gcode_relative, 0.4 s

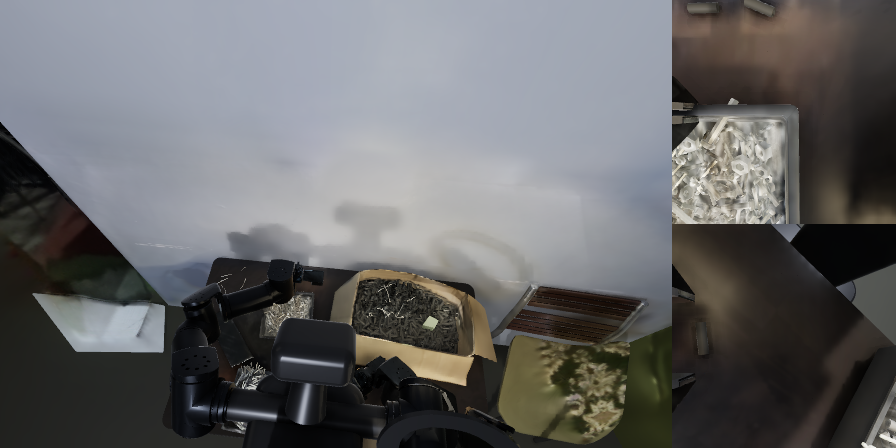R 115 -95 61, -23 32 -92, 79 61 1, 54. L 457 153 73, 2 1 -100, -100 -5 -2, 4. Camera -82 -44 1357, 57 4 -82, 11 -99 3

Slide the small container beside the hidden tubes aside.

T1 G91 G1 X-2.2 Y2.9 Z-3.0 A-0.7 B-0.1 C1.1 S54.1
T2 G91 G1 X0.0 Y0.0 Z-0.2 A0.0 B0.0 C0.0 S1.0
